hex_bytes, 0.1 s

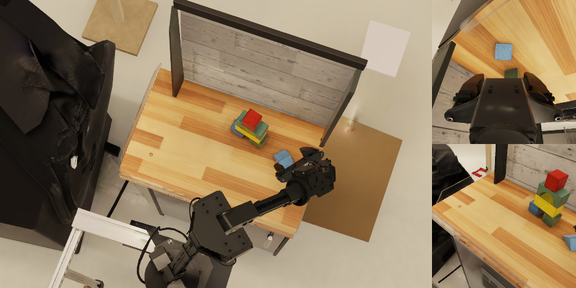R 152 1361 330, -25 87 42, -84 2 -54, 51. Camera 1442, 0 97 26, 100 0 0

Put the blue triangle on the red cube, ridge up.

7F87F585380F8077FE013
